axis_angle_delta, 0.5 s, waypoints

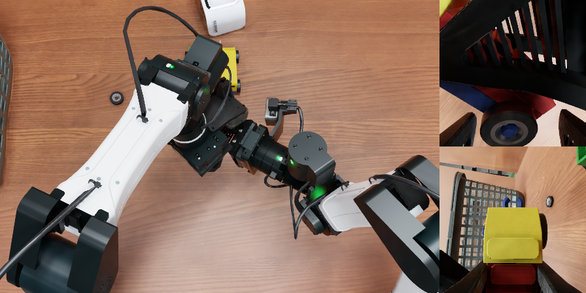R 331 41 130, 55 82 -14, 3 -19 -98, 31. L 281 67 139, -7 -17 -98, -73 -66 17, 55. Camera 24 60 916, 33 -3 -94, -4 -100 2

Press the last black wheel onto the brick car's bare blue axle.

right position: -0.4 -0.2 -1.5; rotation: -0.66 0.75 0.00 2.5; gripper: 0.0
left position: 3.5 3.9 3.8; rotation: 0.18 -0.74 0.65 3.8; gripper: 5.6
